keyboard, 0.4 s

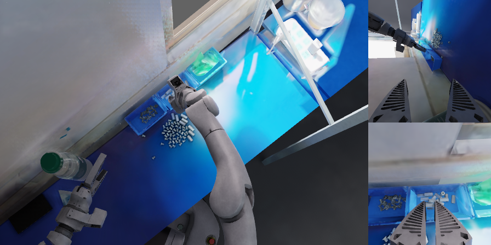R -38 1346 406, -26 90 35, 79 0 61, 24. L -282 1243 125, 35 37 86, -16 93 -33, 119. Camera 1393, 0 98 22, 100 0 0

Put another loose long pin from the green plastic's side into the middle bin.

R> d3 r23 s7 e3 z15
